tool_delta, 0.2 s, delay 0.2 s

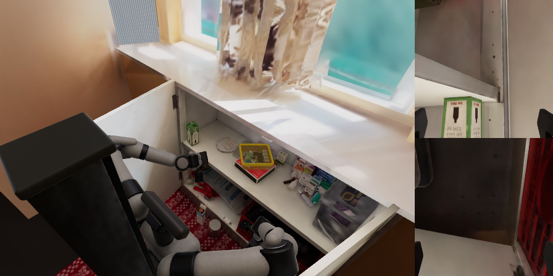R 240 1043 431, 3 100 3, 71 -4 70, 89. L -64 889 817, -17 72 67, -97 0 -25, 80. Camera 934, 1 67 74, 100 -1 0

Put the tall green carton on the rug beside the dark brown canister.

L437463494483498481497
